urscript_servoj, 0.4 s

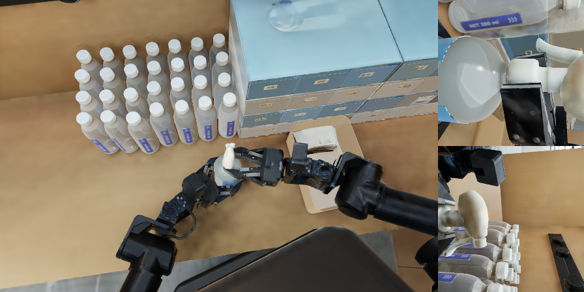R joints 17 -49 30 -112 -29 -17 17, 345 -91 153, 56 82 -7, 82 -57 0, 30. L joints -6 21 -46 -88 11 -2 -31, 349 -100 52, 26 -94 -23, -96 -26 0, 73. Camera 165 22 844, 31 -14 -94, -42 -91 0
servoj([0.2928, -0.8534, 0.5154, -1.9573, -0.5073, -0.2912, 0.2888]) # right
rq_move(182) # right
servoj([-0.1023, 0.3714, -0.8059, -1.5437, 0.1915, -0.0285, -0.5433]) # left
rq_move(81) # left

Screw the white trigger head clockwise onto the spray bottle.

servoj([0.4009, -0.7982, 0.5066, -2.0463, -0.4019, -0.2473, 0.0177]) # right
rq_move(255) # right
servoj([0.0587, 0.3416, -0.7727, -1.6753, 0.1307, 0.0357, -0.2445]) # left
rq_move(88) # left
